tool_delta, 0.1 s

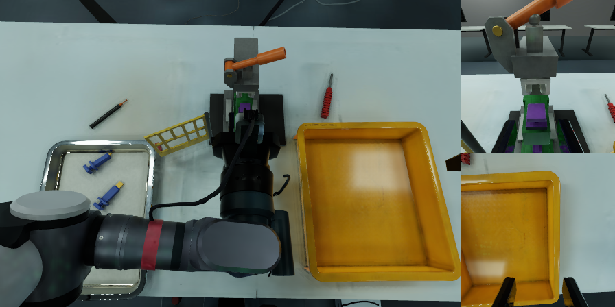R 409 408 104, 4 100 6, 100 -4 -4, 48. L 32 452 203, 1 21 98, 100 0 -1, 43. Camera 612, 1 96 29, 100 -1 0

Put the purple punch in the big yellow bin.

L508500508500502499501
